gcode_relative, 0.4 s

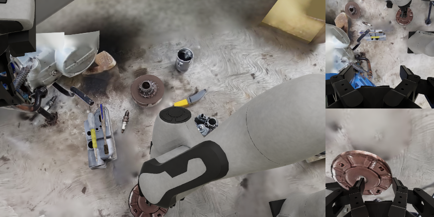R 107 92 68, -43 17 -89, -25 -97 -7, 52. L 299 304 521, 0 -1 -100, -100 2 0, 85. Camera 0 104 1019, 37 -6 -93, -17 -99 0

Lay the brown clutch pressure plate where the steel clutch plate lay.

T1 G91 G1 X10.1 Y43.9 Z11.3 A-0.3 B-0.3 C-3.6 S40.9
